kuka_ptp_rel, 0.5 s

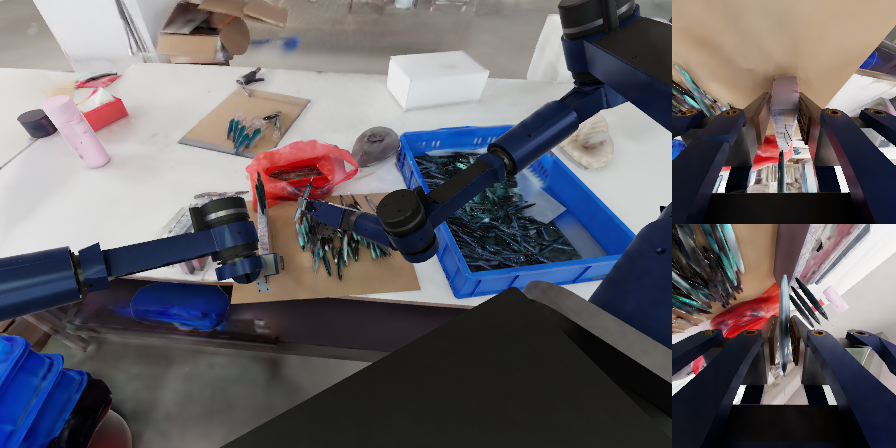R joints -27 43 -121 -9 68 -33, 525 -210 156, 89 24 -40, 4 81 58, 11. L joints 3 101 -57 128 -61 -81, 476 -79 53, 56 -17 -81, 28 96 0, 24. Torso joints 60. Base. Head -27 48. Camera 16 -29 683, 59 -31 -74, -46 -89 0

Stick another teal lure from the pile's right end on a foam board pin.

R: PTP_REL {A1 -7.85, A2 -3.18, A3 7.63, A4 -34.56, A5 -20.86, A6 -18.00}
R: GRIP(0.0)
L: GRIP(19.1)
